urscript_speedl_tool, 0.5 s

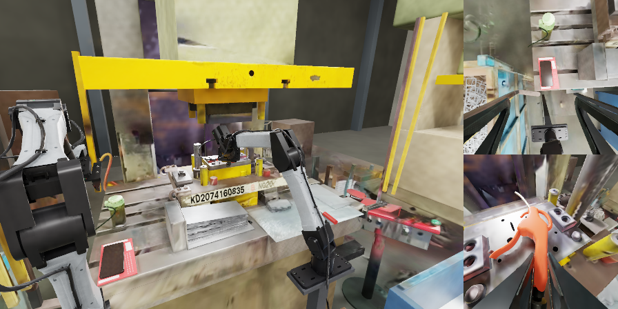R -7 343 1049, 8 52 85, 100 -2 -8, 21. L -424 268 544, -16 89 43, 93 -2 37, 98. Camera 584, 0 30 96, 100 0 0

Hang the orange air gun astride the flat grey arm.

speedl(in_tool([-0.003, 0.001, 0.002, 0.00, 0.00, -0.01]), a=5) # right
rq_move(255) # right
speedl(in_tool([0.000, 0.000, 0.000, 0.00, 0.00, 0.00]), a=5) # left
rq_move(0) # left
